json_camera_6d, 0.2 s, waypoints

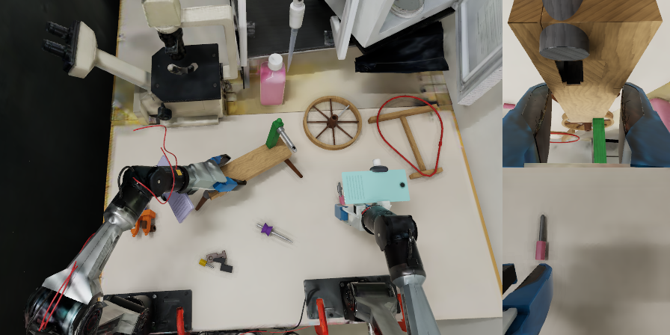R 266 107 934, -1 -13 99, 100 -4 0, 28. L -48 12 925, 47 -1 88, -52 -81 27, 68. Camera 984, -1 -32 -95
{"right": {"position": [0.266, 0.107, 0.934], "rotation": [-0.044, -0.991, -0.128, 0.999, -0.044, -0.001], "gripper": 0.028}, "left": {"position": [-0.048, 0.012, 0.925], "rotation": [-0.712, 0.589, 0.383, -0.524, -0.808, 0.269], "gripper": 0.068}}

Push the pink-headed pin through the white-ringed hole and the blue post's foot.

{"right": {"position": [0.264, 0.103, 0.957], "rotation": [-0.052, -0.992, -0.114, 0.999, -0.052, 0.001], "gripper": 0.029}, "left": {"position": [-0.048, 0.012, 0.925], "rotation": [-0.712, 0.590, 0.382, -0.525, -0.807, 0.270], "gripper": 0.030}}
